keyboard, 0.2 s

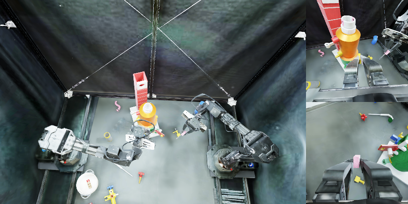R 219 1030 319, -49 72 -49, -78 -12 62, 9. L 9 952 309, 39 45 80, 92 -18 -35, 3. Camera 1226, 4 90 44, 100 -4 0

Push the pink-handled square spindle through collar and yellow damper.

R> a18 r16 s1 k6 e2 j5 x9 L> x3
